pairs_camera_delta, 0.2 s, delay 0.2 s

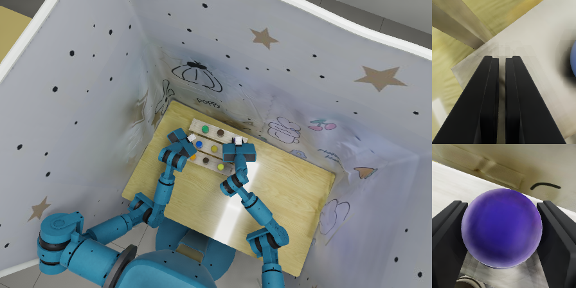R 101 -15 1240, 0 -47 88, 100 0 -1, 34. L -125 -27 1316, 29 -24 93, 56 83 4, 3. Camera 1416, 0 -20 -98

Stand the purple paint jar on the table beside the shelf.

R: position x=+17 y=+0 z=-32 rotation rx=+0.4 ry=+0.0 rz=-0.1 grip=-9 | L: grip=-1
